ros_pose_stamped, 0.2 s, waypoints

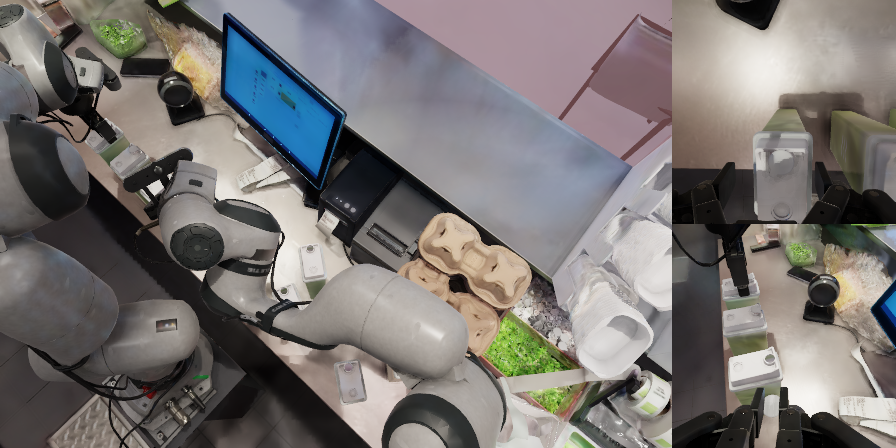R 251 496 279, 19 71 -68, 97 -26 1, 17. L 243 797 190, 2 2 -100, 0 -100 -2, 71. Camera 155 -29 1106, 28 26 -92, 67 -74 0
right_pose: {position: {x: 0.2514, y: 0.4964, z: 0.2794}, orientation: {x: -0.725, y: -0.561, z: -0.319, w: 0.239}}
right_gripper: {position: 0.0169}
left_pose: {position: {x: 0.2431, y: 0.7971, z: 0.1902}, orientation: {x: -1.000, y: -0.001, z: -0.009, w: 0.009}}
left_gripper: {position: 0.0709}

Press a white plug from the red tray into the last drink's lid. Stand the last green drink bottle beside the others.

right_pose: {position: {x: 0.2549, y: 0.5293, z: 0.2502}, orientation: {x: -0.713, y: -0.573, z: -0.321, w: 0.246}}
right_gripper: {position: 0.0001}
left_pose: {position: {x: 0.2387, y: 0.7911, z: 0.2371}, orientation: {x: -1.000, y: -0.001, z: -0.002, w: 0.002}}
left_gripper: {position: 0.0711}
